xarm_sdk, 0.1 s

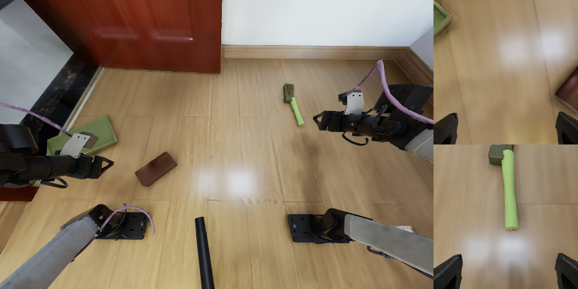R 368 -412 154, 69 3 -72, 2 -100 -3, 70. L 194 416 132, 39 -5 -92, -18 -98 -2, 74. Camera 64 3 567, 42 1 -91, 1 -100 0
right.set_servo_cartesian([368.2, -411.7, 153.7, -177.9, -43.7, -0.3])
right.set_gripper_position(664)
left.set_servo_cartesian([194.1, 416.3, 132.5, -178.7, -23.4, -11.1])
left.set_gripper_position(705)

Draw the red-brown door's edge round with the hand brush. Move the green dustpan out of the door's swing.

right.set_servo_cartesian([395.6, -415.7, 137.7, -178.6, -51.0, 1.7])
right.set_gripper_position(601)
left.set_servo_cartesian([200.8, 457.6, 138.5, -178.4, -25.9, -2.2])
left.set_gripper_position(674)
